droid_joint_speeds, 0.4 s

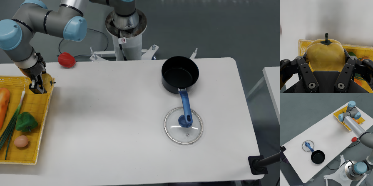R joints 102 -105 -92 -72 90 -111, 602 -15 190, 0 0 -100, 85 53 0, 67. Camera 821 528 1009, -40 -21 -89, -47 88 0

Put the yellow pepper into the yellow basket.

[-0.32, -0.42, -0.02, 0.44, 0.00, -0.32, 0.69]
